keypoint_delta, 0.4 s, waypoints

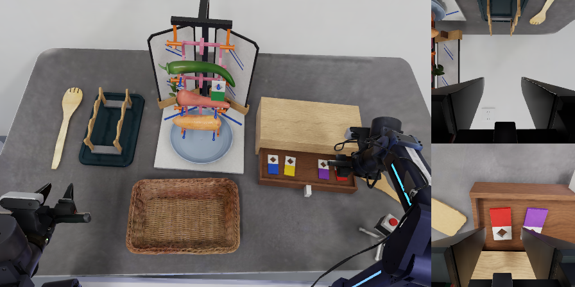R 397 776 339, 0 98 20, -100 -1 6, 42. L -299 611 221, 0 42 91, -100 0 0, 39. Camera 860, 3 88 48, 100 -4 0

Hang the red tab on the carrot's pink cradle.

R500535501505499501496499502 L500500500496500500505500500
